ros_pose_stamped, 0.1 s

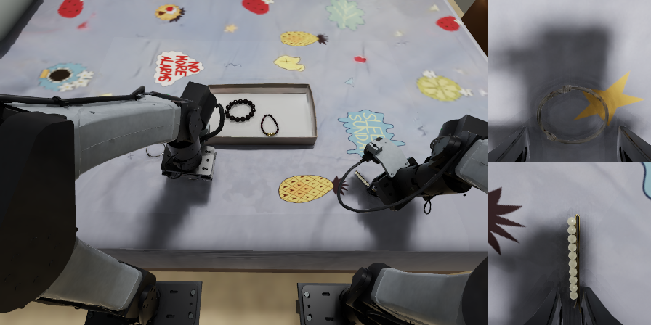R 234 -283 36, 30 17 -94, 57 -82 3, 17. L 273 136 28, 12 8 -99, -7 -99 -9, 60. Camera -3 10 564, 50 1 -87, 1 -100 0
right_pose: {position: {x: 0.2343, y: -0.2830, z: 0.0362}, orientation: {x: -0.939, y: -0.296, z: -0.170, w: 0.038}}
right_gripper: {position: 0.0168}
left_pose: {position: {x: 0.2733, y: 0.1364, z: 0.0278}, orientation: {x: -0.997, y: 0.037, z: -0.059, w: 0.045}}
left_gripper: {position: 0.0599}

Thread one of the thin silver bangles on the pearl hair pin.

right_pose: {position: {x: 0.2355, y: -0.2825, z: 0.0292}, orientation: {x: -0.938, y: -0.300, z: -0.168, w: 0.044}}
right_gripper: {position: 0.0173}
left_pose: {position: {x: 0.2830, y: 0.1374, z: 0.0228}, orientation: {x: -0.994, y: 0.027, z: -0.085, w: 0.055}}
left_gripper: {position: 0.0600}
